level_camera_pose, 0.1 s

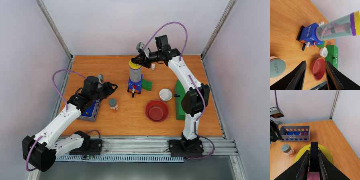R -6 650 581, -89 42 16, 18 1 98, 14. L -135 732 444, 55 56 62, 66 -75 9, 37. Camera 966, -1 86 51, 100 1 0
R499663395411542516518501598014 L466683361555556562566425509037

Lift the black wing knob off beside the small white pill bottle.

R499662395411542516518501598006 L466683361555556562566425509038
